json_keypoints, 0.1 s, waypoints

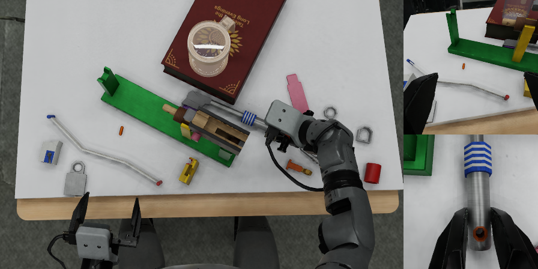R 306 -165 19, 28 52 -81, 89 -46 1, 21. L 162 144 156, 93 -15 -32, -16 -99 -1, 82. Camera 125 -11 952, 18 -1 -98, -4 -100 0
{"right": {"points": [272.7, -227.2, 115.9, 287.8, -155.5, 18.7, 324.1, -174.3, 19.1]}, "left": {"points": [50.1, 161.6, 194.8, 154.1, 93.5, 155.6, 170.4, 194.0, 156.4]}}

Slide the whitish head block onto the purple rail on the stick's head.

{"right": {"points": [272.9, -227.9, 123.2, 296.6, -160.8, 26.1, 314.4, -169.9, 26.2]}, "left": {"points": [54.2, 172.8, 189.3, 161.0, 122.1, 150.1, 171.6, 187.6, 150.6]}}
